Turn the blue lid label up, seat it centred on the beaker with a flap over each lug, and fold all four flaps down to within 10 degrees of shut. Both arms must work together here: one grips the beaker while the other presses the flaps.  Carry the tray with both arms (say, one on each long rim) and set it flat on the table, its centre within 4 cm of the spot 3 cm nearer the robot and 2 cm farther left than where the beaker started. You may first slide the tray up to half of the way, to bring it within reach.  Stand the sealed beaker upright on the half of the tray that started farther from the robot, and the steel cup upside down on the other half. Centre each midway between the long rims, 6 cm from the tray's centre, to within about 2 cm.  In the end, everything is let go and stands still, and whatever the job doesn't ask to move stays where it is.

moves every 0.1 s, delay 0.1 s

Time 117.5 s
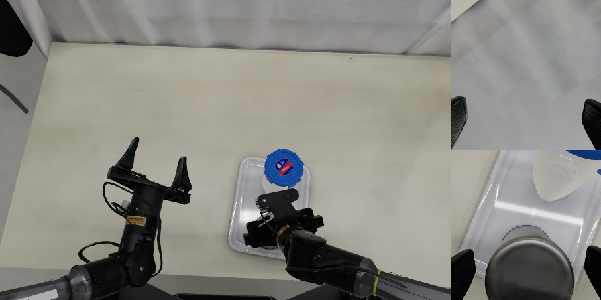C570 R529696281492592539597499523091 L466661311512514598419444518098

hold
R502489495
R503477490
R505467491
R507462494
R517470506500499504500
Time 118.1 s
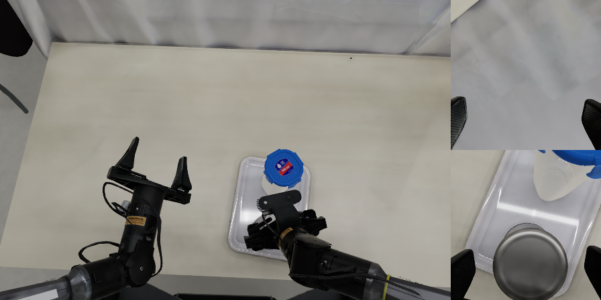C570 R529689280491591540597499524091 L466661311512514598419444518098

R526479516500498506500
R529486521501497507500
R530490522504497507500
R531491523507497507500
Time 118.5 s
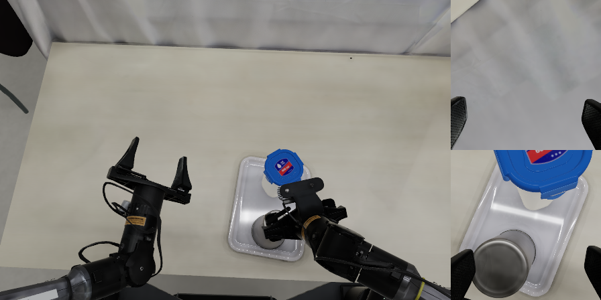C570 R538683286486590541597504525091 L466661311512514598419444518098

R530491522508498507500
R531489521511499506500
R530488519512500505500
R528488517512500504500
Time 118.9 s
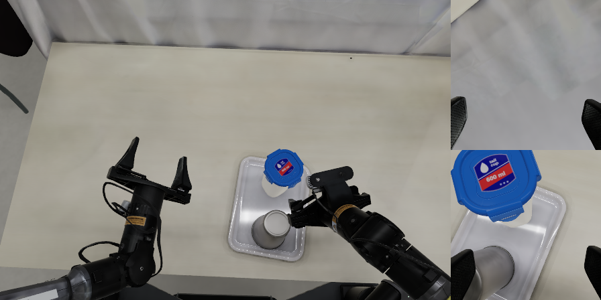C570 R550681293481585550596506526091 L466661311512514598419444518098

R520490513510500503500
R516491509509500502500
R514491507508501501500
R514491506508501501500
